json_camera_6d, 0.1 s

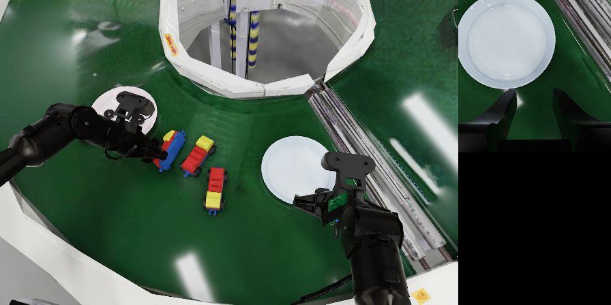R 202 94 654, 8 -4 100, 99 15 -8, 37. L -176 -3 766, 35 20 92, -87 -31 40, 54. Camera 748, -1 -43 -90
{"right": {"position": [0.202, 0.094, 0.654], "rotation": [0.142, -0.989, -0.048, 0.986, 0.145, -0.078], "gripper": 0.037}, "left": {"position": [-0.176, -0.003, 0.766], "rotation": [-0.358, 0.932, -0.064, -0.866, -0.305, 0.396], "gripper": 0.054}}

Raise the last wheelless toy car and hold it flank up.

{"right": {"position": [0.202, 0.094, 0.654], "rotation": [0.142, -0.989, -0.049, 0.986, 0.146, -0.079], "gripper": 0.037}, "left": {"position": [-0.160, 0.007, 0.779], "rotation": [-0.322, 0.943, -0.082, -0.867, -0.259, 0.425], "gripper": 0.054}}
